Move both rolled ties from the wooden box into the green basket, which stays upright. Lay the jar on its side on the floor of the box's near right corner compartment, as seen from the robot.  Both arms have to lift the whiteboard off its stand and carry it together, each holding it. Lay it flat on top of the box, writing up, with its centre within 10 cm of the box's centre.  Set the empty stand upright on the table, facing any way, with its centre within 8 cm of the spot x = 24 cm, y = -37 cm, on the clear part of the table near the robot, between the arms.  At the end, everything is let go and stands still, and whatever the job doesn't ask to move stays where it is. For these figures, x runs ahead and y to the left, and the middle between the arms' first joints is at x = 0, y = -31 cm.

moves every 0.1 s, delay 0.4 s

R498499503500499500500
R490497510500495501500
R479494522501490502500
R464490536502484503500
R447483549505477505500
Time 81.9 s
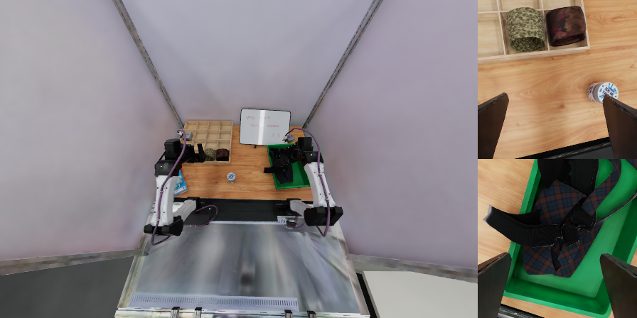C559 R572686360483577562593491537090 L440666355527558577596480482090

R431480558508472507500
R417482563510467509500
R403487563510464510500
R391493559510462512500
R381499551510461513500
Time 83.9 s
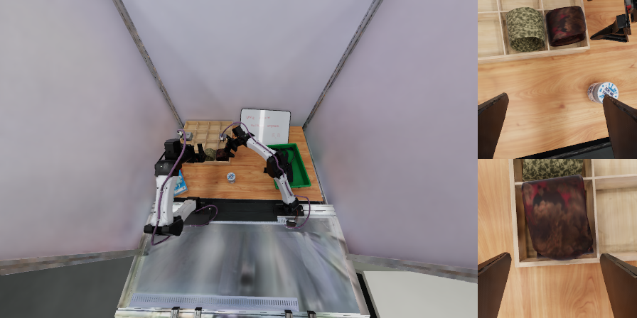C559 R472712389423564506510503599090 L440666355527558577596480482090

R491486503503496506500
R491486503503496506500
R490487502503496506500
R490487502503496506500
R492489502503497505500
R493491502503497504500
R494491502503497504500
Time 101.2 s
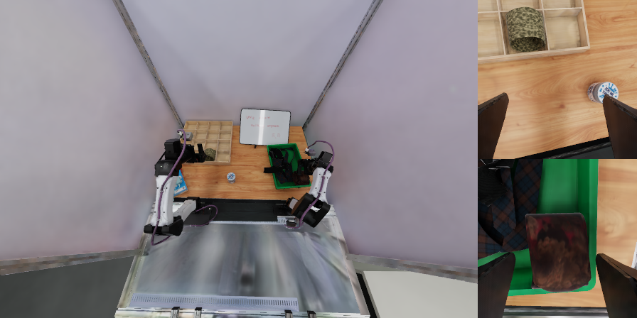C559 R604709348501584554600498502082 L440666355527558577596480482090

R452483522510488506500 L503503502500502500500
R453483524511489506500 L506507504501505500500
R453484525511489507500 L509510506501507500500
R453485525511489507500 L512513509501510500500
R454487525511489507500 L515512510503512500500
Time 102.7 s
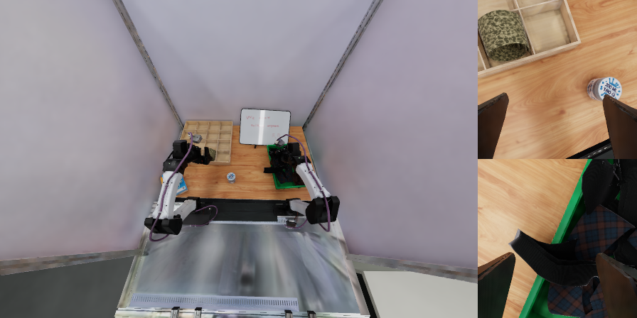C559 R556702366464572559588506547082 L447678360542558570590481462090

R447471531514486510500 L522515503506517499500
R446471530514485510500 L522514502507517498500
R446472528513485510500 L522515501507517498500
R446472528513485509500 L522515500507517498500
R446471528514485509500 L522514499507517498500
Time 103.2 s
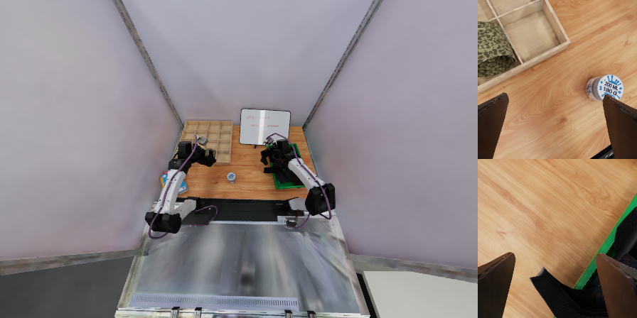C559 R538703374450566557578506562082 L453685361554556563582482446090

R446471527514484509500 L522514499507517498500
R446473525514484510500 L521515497507517498500
R445474524513483509500 L522515496507517497500
R445474521513483509500 L521515494506517497500
R444476517512483510500 L521515493507517497500
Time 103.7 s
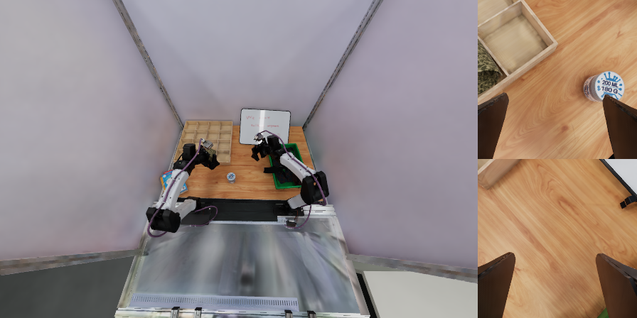C559 R521701382438558553568506573082 L459692361564553556572484433090

R443479512512484510500 L520515492507517497500
R445482509511484510500 L520515490507516497500
R443484506510484511500 L520514489507516496500
R443485505510484511500 L520514488507517496500
R443485504509484512500 L519514488507517496500
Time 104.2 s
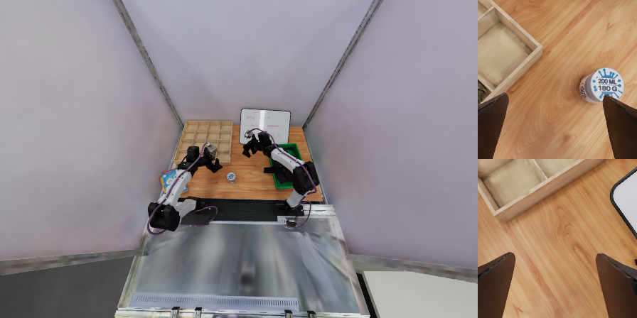C559 R506701388428551547556505582082 L464699359572550549562486423090

R442484503509485512500 L518514487507517496500
R442484503508485513500 L518514485507517496500
R443484502508485513500 L518514483507517495500
R443484502507485513500 L517513482507517495500
R443485500507485513500 L517513481507516495500
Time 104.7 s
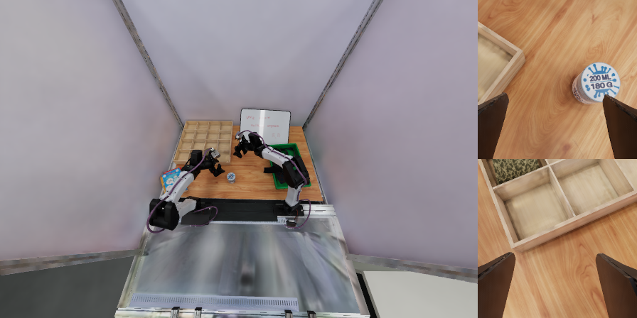C559 R486705389417544535541504591082 L469706356580545539548490413090

R444485499507485512500 L516512480507516495500
R447485498506485512500 L515511481506515495500
R453485498506487511500 L512508483505514495500
R460484498505488510500 L510506486504512495500
R468484497504490509500 L509504487504510496500
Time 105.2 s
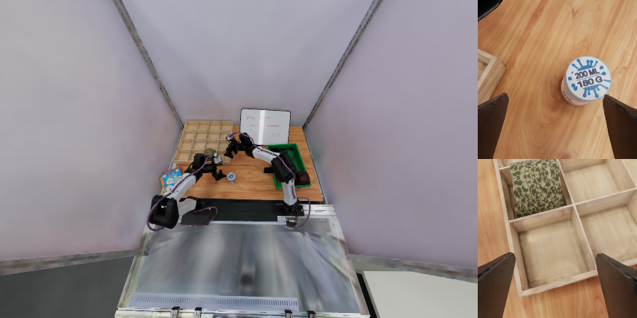C559 R469708390410536526529504596082 L473712351586541530535493407090

R472482497504491508500 L509504487503509496500
R479482497504493507500 L507503488502508497500
R481482497504493507500 L506503489501507497500
R482483496503494506500 L506503490501507497500
R482484497503494506500 L506504489500506497500
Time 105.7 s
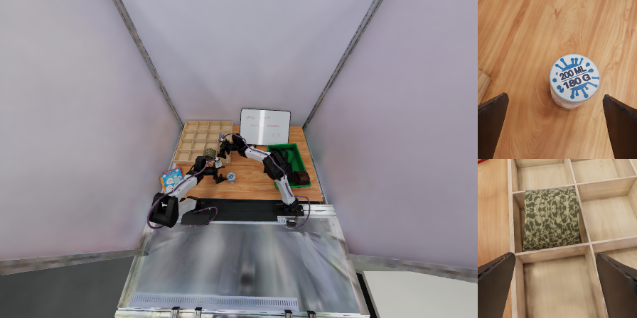C559 R456710390406529516518503598082 L476715348590538523525497403090

R481485497503494506500 L506504488500506497500
R482486496503493506500 L505504488500506498500
R482486496503493506500 L505504488500506498500
R485485496503494506500 L505502490500506498500
R488484496503495505500 L504502490500506498500
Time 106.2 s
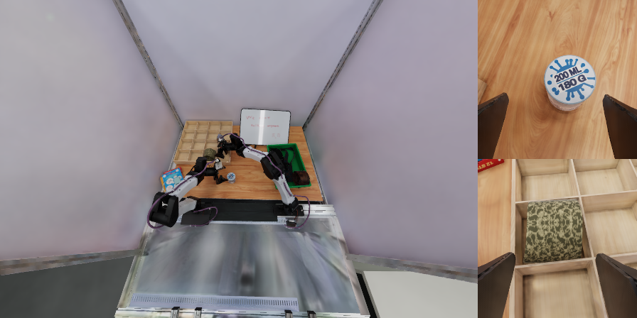C559 R451710390404526513514502599082 L477716346591536520522499402090

R490483496503496505500 L504502491499505498500
R491482497503496505500 L504502491499505498500
R491482497503496505500 L504502491499504498500
R491482497503496505500 L503502491499504498500
R491482497503496505500 L503502491499504498500
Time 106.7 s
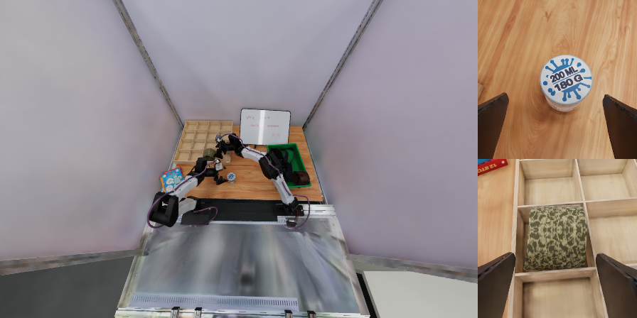C559 R449711390404525511512502599082 L477717346592535519520501402090

R491482497503497505500 L503501491498504498500
R492484497502497504500 L503501491499504498500
R495490497501498503500 L503501492499504498500
R498495498 L503501492499504498500
R499497499 L503501492498504498500
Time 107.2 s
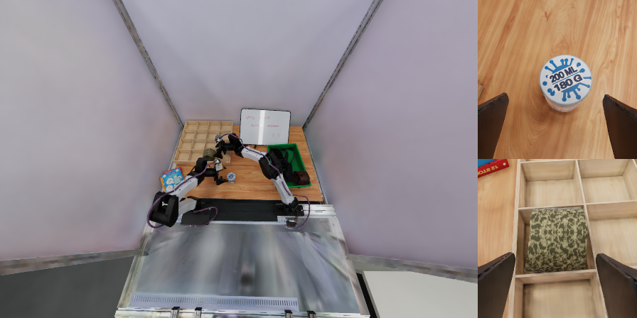C559 R448710390403524510511502599082 L477717345592535519520501402090

R499497500 L503501492499504498500
R499498500 L503501492499504498500
R499498500 L503501492499504498500
R499498500 L503501492499504498500
R499498500 L503501492499504498500
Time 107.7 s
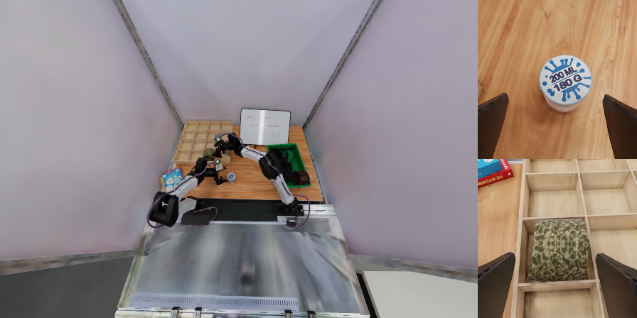C559 R447707390403521509509501600082 L477717345592535518520501402090

R499498500 L503502493499503498500
L502502494499502499500
L502501496
L501500498
hold
hold
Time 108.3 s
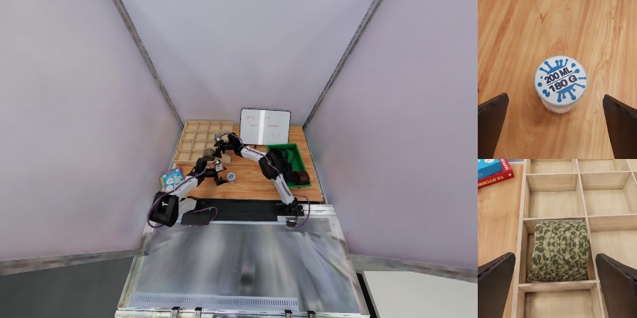C559 R447707389403521508509501600082 L478717344593534516517500401090

hold
R494508502500503498508 L506509500
R487517505500506497508 L511519500
R480525506500508497506 L515529502
R479531506499508496500 L514529506
R483527507499508496500 L511521512502496500500
R487520510500507498500 L509513515504495499500
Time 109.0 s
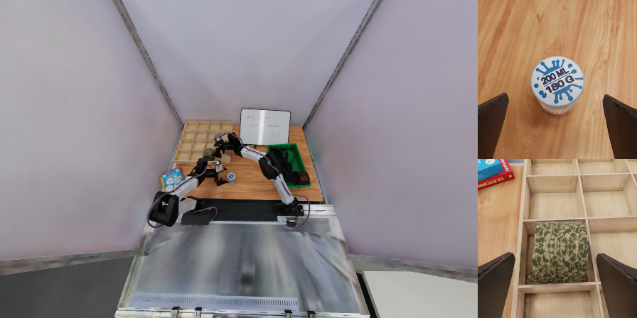C559 R446707390402520508508500600086 L479718343593534514515500401090

R491513511500506498500 L508509516505495499500
R493516509499505498500 L506509514504495499500
R494518506499505497500 L505508512503495500500
R495520503498504497500 L504506511502495500500
R495521502498504496500 L504505510502496500500
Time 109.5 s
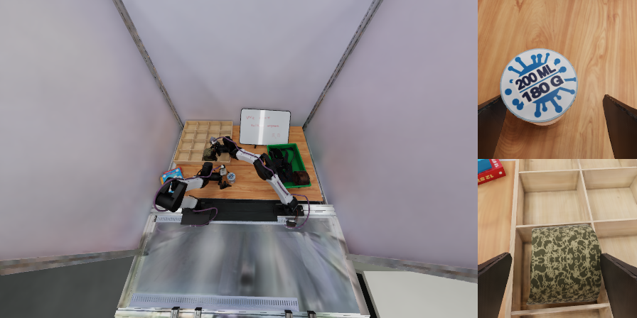C559 R437715390403522512512500599089 L484730341593534510512497401090

R495521501497503497500 L503506509501496500500
R495519502498503497500 L503508508501496501500
R497513502498503497500 L502507508501496501500
R498507503499503498500 L501504508501496501500
R500504503499503498500 L500501508500495501500
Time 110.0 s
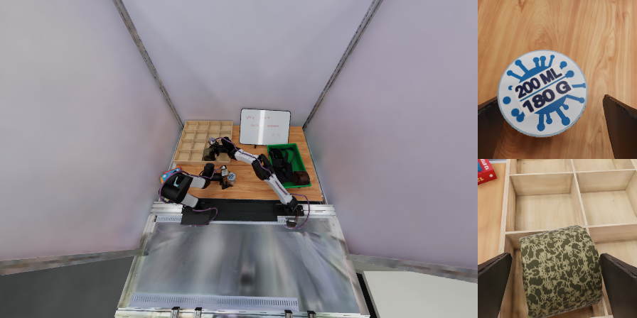C559 R435718392403521514514499599089 L486733342594533511512498401090

R501504503499503498500 L499500507500495501500
R502505503499503497500 L499501506499495501500
R502506502499503497500 L499501506499496501500
R502506502499503497500 L499501506499496501500
R502506502499503497500 L499501505499496501500
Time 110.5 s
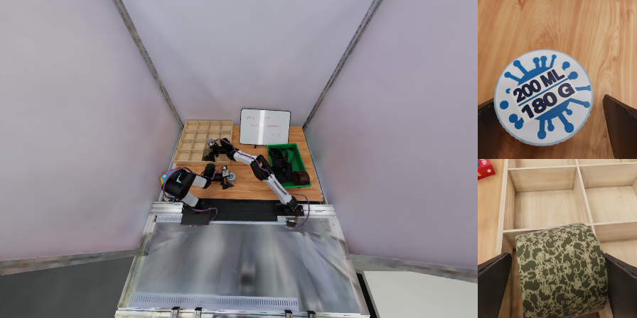C559 R433721392403521513513499599089 L487735343594533511512499401090

R502506503499503497500 L499501505500496501500
R502506503499503497500 L499501505500496501500
R502505502499503497500 L498502505499496501500
R502504502499503498500 L498502506499496501500
R502504502499502498500 L498502506499496501500
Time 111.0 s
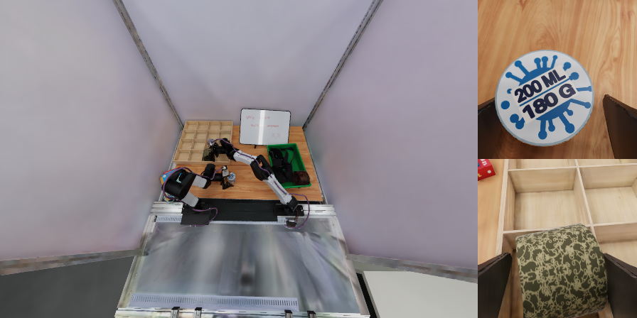C559 R433721392403522514514500599089 L487735343594533512513499401090

R502504501 L498502506499496501500
R502504501 L498502505499496501500
R502504501 L498502505499496502500
R502504501 L498502505499496502500
R502504501 L498502505499496502500
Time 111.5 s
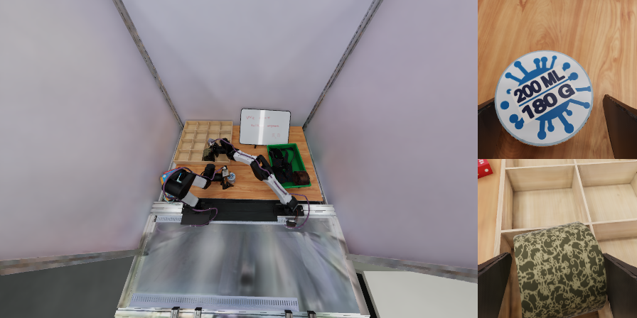C559 R433721392404522514515500599089 L487735343594532512513500401090

R502504501 L498502505498496502500
R502504501 L498502505498496502500
R501503501 L498502505498496502500
R501502500 L498502505499496502500
L498502505499496501500
L499501505499497501500
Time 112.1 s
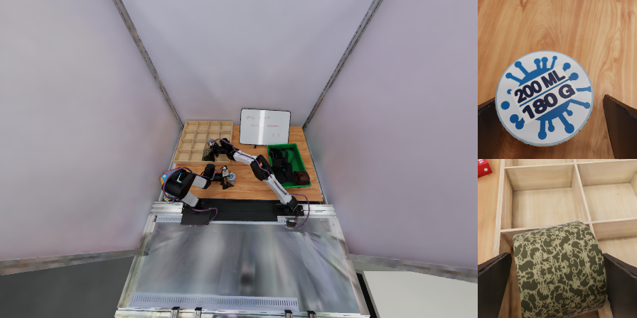C559 R433721392404523515515500599089 L487735343594532512513500401090

L499501504499497501500
L499501504499497501500
R500501500500500500460 L499501504499497501460
R500501500500500500460 L499501504499497501460
R500500500500500500460 L499501504499498501460
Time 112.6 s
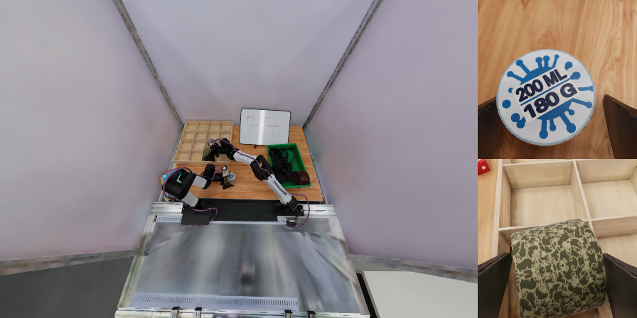C559 R433722392404524515516500599089 L486735343594533513514500401090

R500501500500500500460 L499501503499498501460
R500501500500500500460 L499501503499498501460
R500501500500500500460 L499501503499498501460
R500486500 L499501503
R501472499 L499501503
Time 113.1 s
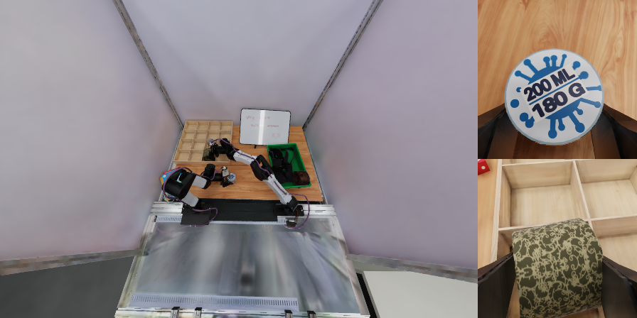C559 R433722392404524516516500599076 L486735343593533513514500401060

R501457499500500501490 L499501503
R501444499 L499501503
R501434500502500504490 L499501503
R504421500503501505490 L499501503
R503425500505501506490 L499501503
R507418500505502507490 L499501503
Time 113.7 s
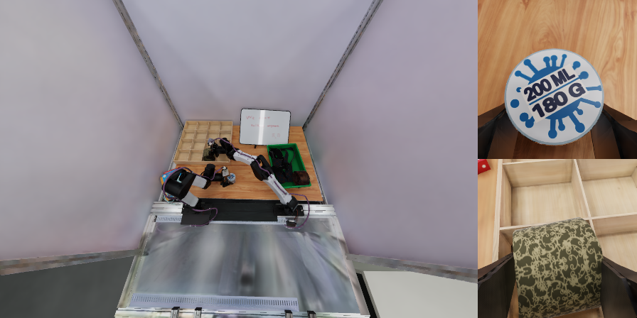C559 R434722392405527515516503599074 L486735343593533513514500401060

R506425501506502507490 L500500502
R520434501504505505490 L500500502
R533441502504508504490
R538449502503508503490
R543454503504510503490 L499491502
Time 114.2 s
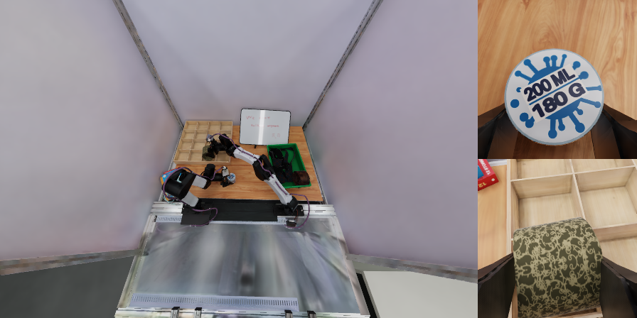C559 R435710392405527516517504598073 L486735344593533514515499401060

R546458509505512503490 L499481502
R553467510504513502490 L500472501
R541468510505511503490 L502472501
R540466510506511504490 L503468505503503500490
R541465509506511504490 L502468506503504502490
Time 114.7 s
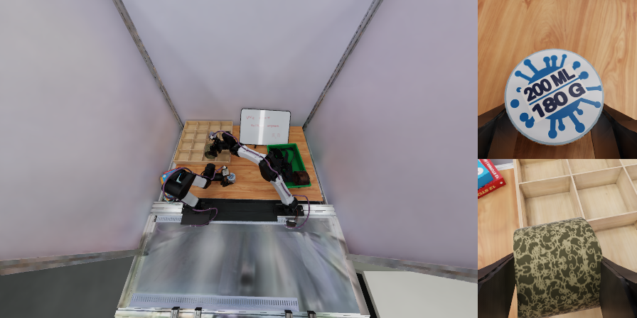C559 R445702388408531522525505597073 L486735344592536515517497402060

R548469506505512502490 L501464508503504504490
R539467508505510503490 L501467507505505502490
R541466509506511503490 L499475508504506505490
R543470507505511503490 L497482509503506508490
R550477504503512501490 L496481512503506511490
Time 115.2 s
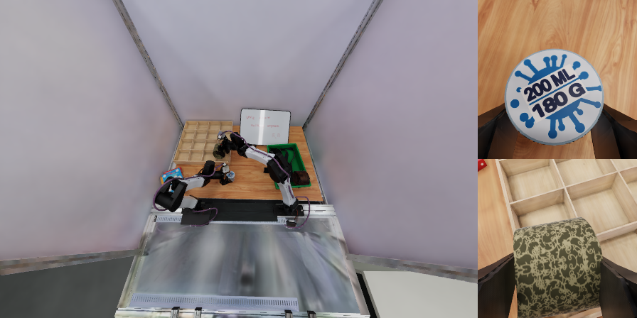C559 R461702389413537532537505593072 L485726345590541516520496402060

R541476505504510502490 L497483512504506508490
R541474507504511502490 L496487512503506509490
R544478504504511501490 L494490511502506511490
R550482502502512499490 L494487516502506513490
R542482503502510500490 L496485515504506509490
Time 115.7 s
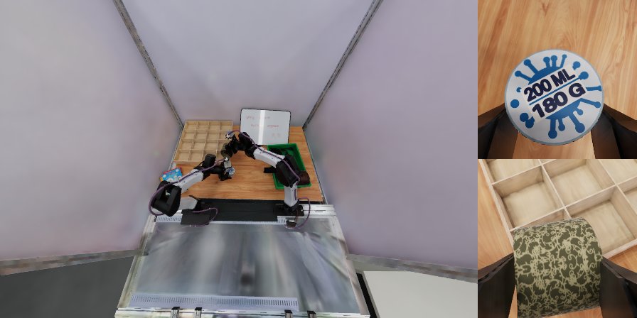C559 R476699390418539543548504588072 L483718350584552514518498402060

R543482503502511500490 L496486514504506509490
R545486500501511499490 L495488512502506510490
R552492497499512498490 L495486516502506512490
R544490499500511499490 L498486515503506508490
R544489498500511500490 L497487514503506509490
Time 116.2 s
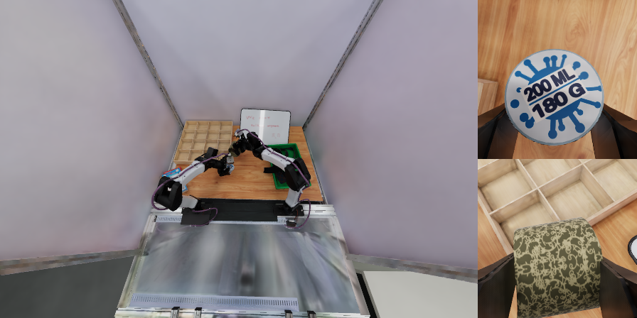C559 R488696391424540552557502582072 L480716353576564512516499401060

R545492496499512500490 L496488512502507510490
R551495493498513499490 L496486516501507512490
R542494495499511500490 L499487514502507509490
R543493496499512500490 L498488512502507509490
R544495495498512500490 L497489510501507510490
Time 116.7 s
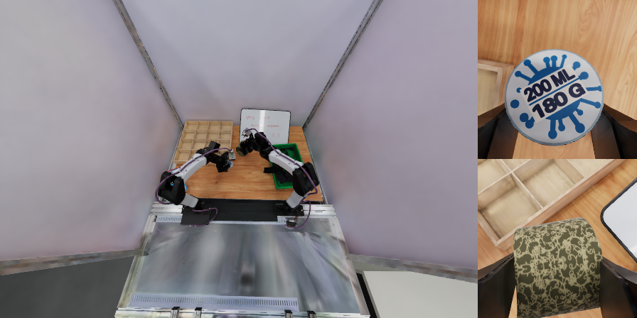C559 R504695390433544560567502574072 L476713359563578509515500401060

R551499493496513499490 L497487514501506512490
R543498494497511499490 L500489513501506509490
R542497493498511499490 L498491512501506510490
R543499492497511499490 L496493511500506511490
R550502490496513499490 L495492515500506513490
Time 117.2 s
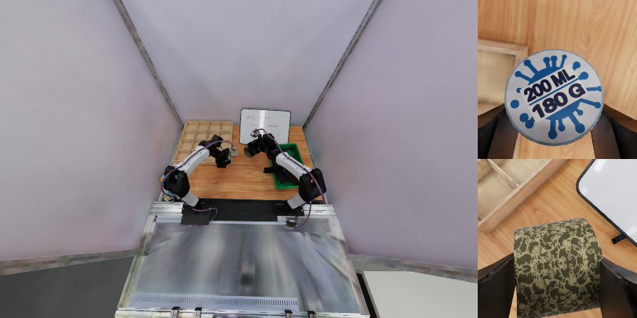C559 R520695388443548566577504564072 L473709365549587507512501401060

R542500492497511499490 L498493513500506509490
R541500492498511499490 L496496513500506510490
R541501491497511499490 L494499513499506511490
R549503490496513499490 L494499517499506513490
R542502491497511499490 L497500514500506510490
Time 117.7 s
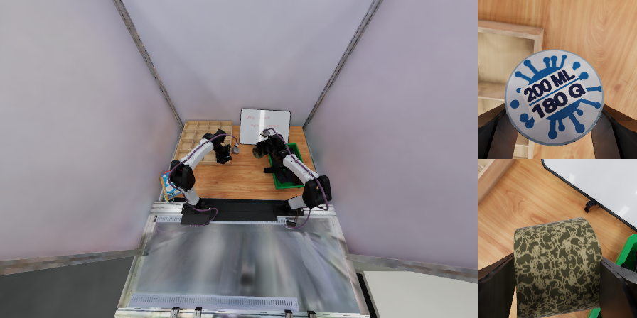C559 R536695387455552572586504551072 L470706370534594505509502400060

R541502490497511499490 L495502513500506511490
R540503489496510498490 L493502513499506512490
R548505489496512498490 L492501517499506514490
R541503490497510498490 L495502515499505510490
R540503489497510498490 L493503513499505511490
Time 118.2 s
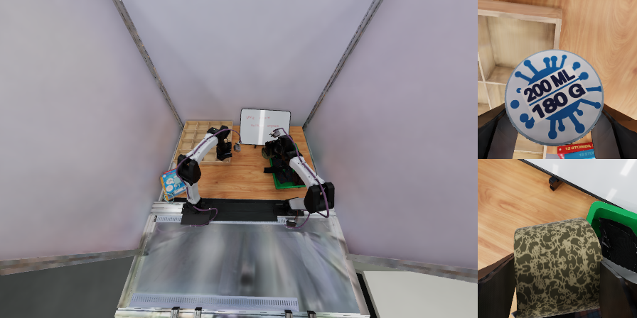C559 R550695385465556575592504539072 L467707376519598504507503400060

R539503488497509498490 L492502512498506512490
R546504488496511497490 L491501517498506514490
R540502490497509497490 L494502514498506512490
R538502489497508497490 L492505510497505512490
R539500490498508497490 L491505508497505512490
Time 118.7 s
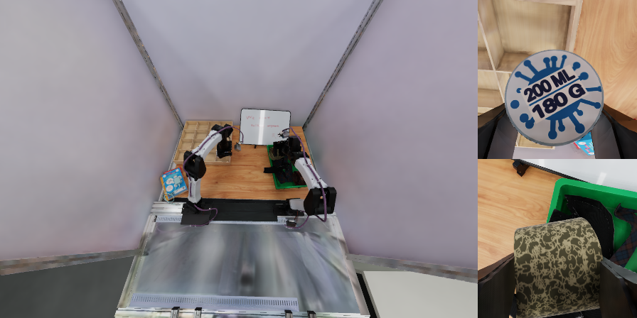C559 R563696384476560576596505526071 L464708382505600503505502400060

R547498490498510497490 L491505511498505513490
R537496492499507497490 L493504509498505510490
R535496493499507497490 L494510506498505509490
R536495494499507497490 L495514503497505507490
R543495495499509496490 L497517504498505506490
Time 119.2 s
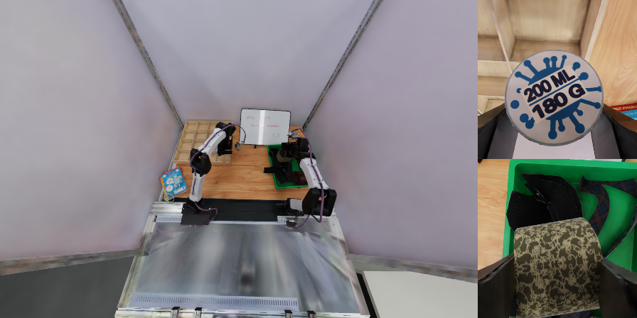C559 R581699380490566574599504509071 L461710389489599502502502400060

R544506497499509496490 L499529503498505504490
R536517498499506497490 L500539502498504503490
R524518500500503497490 L501535501498504502490
R516523501 L504527504500504500490
R509524502502499498490 L505521506502504499490
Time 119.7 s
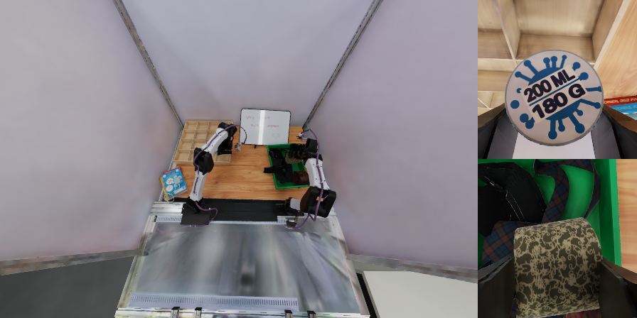C559 R594701377500569572600502497071 L459713391481598501501502400060

R507524503503499498490 L504522504501504499490
R507521504503499498490 L503521501500504500490
R507516505504499498490 L503517502500504499490
R506508505504499498490 L503512502500504499490
R506507505504499498490 L503510501499504499490
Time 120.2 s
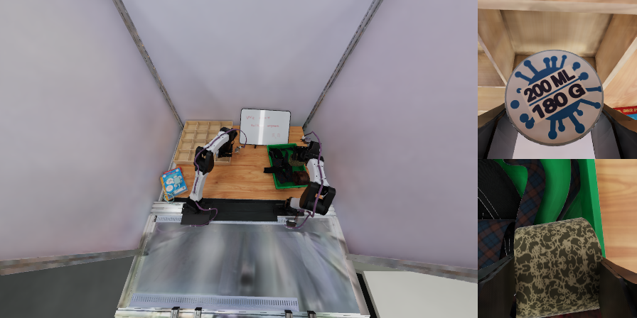C559 R601708376505572570600501492071 L458724391478598500501500400060

R506508503503499499490 L502510500499504500490
R505511502 L502511499498503500490
R505513501 L501513498498503500490
R504514500 L501513498498503500490
R503513500 L501513498498503500490
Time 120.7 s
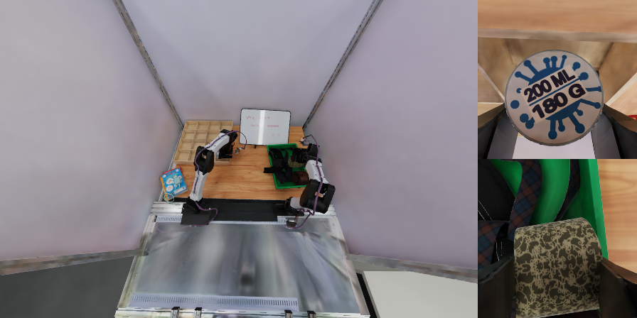C559 R602713377505571571600500492071 L459728392479598501501502400060

R502510499 L501511498498503500490
R502507499 L501509498498503500490
R501506499 L501508498498503500490
R501506499 L501508497498503501490
R501506499 L501507497498503501490
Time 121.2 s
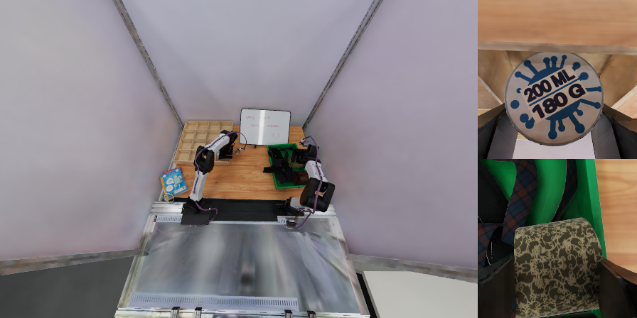C559 R603716377506570571600500492071 L459730392479598502501502400060

R501506499 L500507497497503501490
R501506499 L500507497497503501490
R501505499 L500507497497503501490
R499504499 L500507497497503501490
R498501499 L501506497498503500490
R498500499 L501505497498503500490
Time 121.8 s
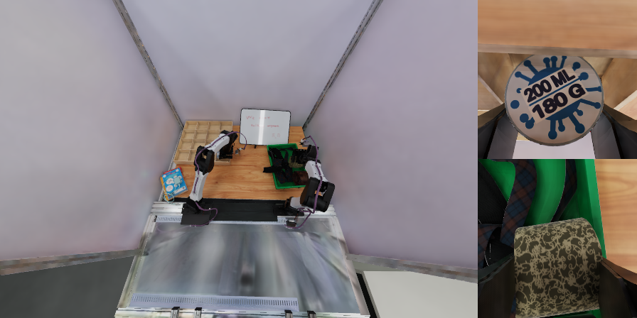C559 R603717377506570571600499492071 L459730392479598502500502400060

R498500499 L501504497498503500490
R498500499 L501504498498503500490
R498500499 L501503498498503500490
R498500499 L501503498498503500490
R498500499 L501503498498503500490
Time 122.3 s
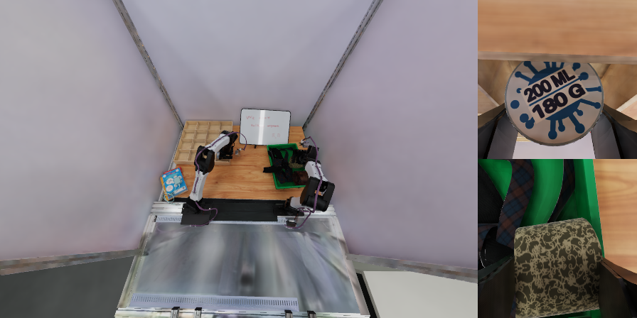C559 R604717377506570571600499492071 L459731392479598501500501400060

R498500499 L501503498498503500490
R498500499 L501503498499503500490
R498500499 L501503498
R498500499 L501503497
L501502498
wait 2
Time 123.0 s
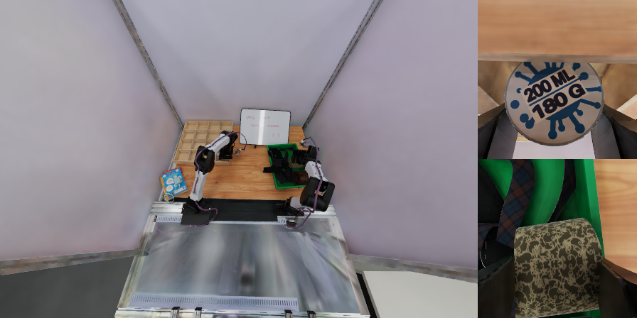C559 R604717377506570572600499493070 L459731392479598501498500400060

hold
hold
hold
L501498500
L501497501
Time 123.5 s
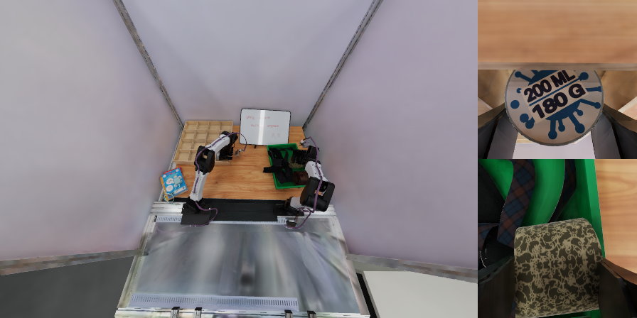C559 R603717377505570572600500493070 L459732391478598500498500400060

L501497501
L500497501
R499500500500500500514 L501497501500499499514
R499500500500500500512 L501497501500499499514
R499500500500500500512 L500497501500499499513
L500497501
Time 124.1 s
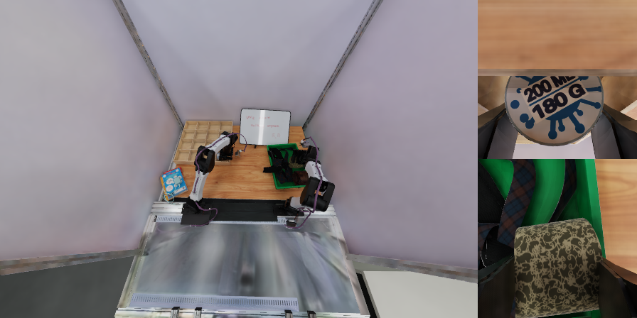C559 R603717377505570572600500493070 L459732391478598500497500400060

L501497501
L501497501
R502499500 L501497501
R502493500 L500485500
R501486499 L500473500
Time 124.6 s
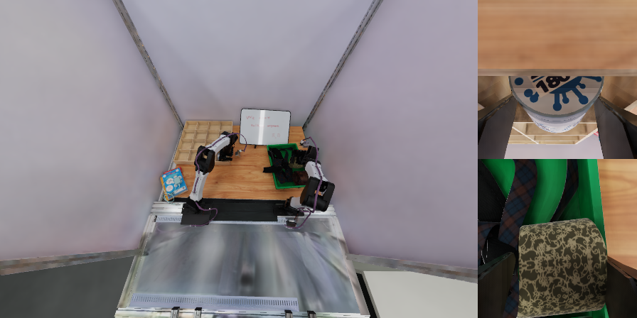C559 R603718377504570572600500493082 L459732391478598500497500400073

R500480499 L501459501
R501474500 L501450501
R502474503 L499459498500499499500
R503468505 L500467497499496496500
R502465505 L502475498498494493500
R503461508503500500500 L508476507501490486500
R504459510504500500500 L513483513503487480500
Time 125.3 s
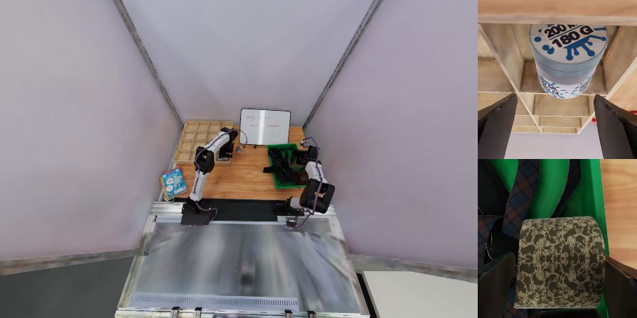C559 R602716375504571570600501493082 L460722393480598504497503400073

R505464514505499502500 L513496513501485478500
R505469516505499504500 L513502515500483476500
R508475521505498506500 L517501519502483475500
R509479526506498508500 L522498523505482473500
R509485531506497509500 L524496526506482472500
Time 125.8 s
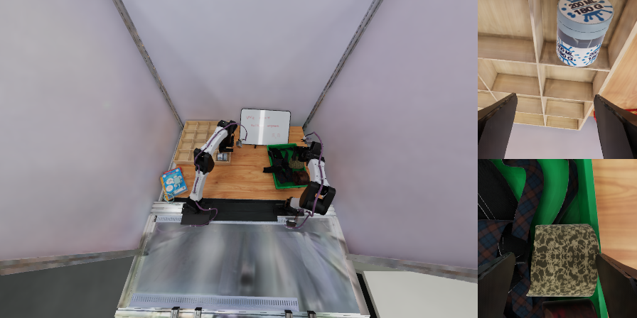C559 R602705377502570572600502495082 L464709397493599509503509400073

R509487533507497510500 L525493528507482471500
R509484537509496511500 L525490530508482470500
R511481540511496511500 L525486530509483469500
R512479542512496510500 L525483529509483469500
R511478543513496510500 L525475530511483468500
